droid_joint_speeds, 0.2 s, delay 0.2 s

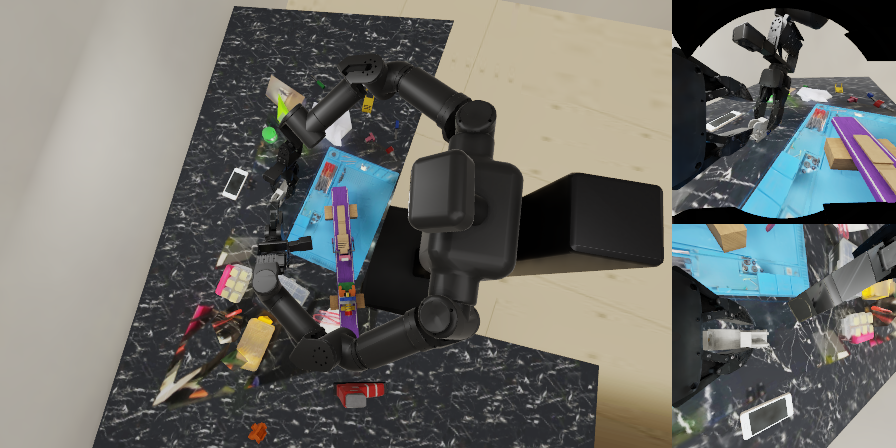R joints 107 -143 -80 -77 -51 27 28, 531 -96 32, 15 47 -87, 95 -31 0, 48. L joints 126 147 109 -67 -44 -39 -9, 509 -20 113, 23 -82 -52, -15 50 -86, 54. Camera 245 211 1259, 4 -19 -98, -98 -21 0

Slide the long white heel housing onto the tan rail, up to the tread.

[0.00, 0.00, 0.00, -0.01, 0.00, 0.01, -0.01, 0.68, 0.00, 0.00, 0.00, 0.00, 0.00, 0.00, 0.00, 0.50]
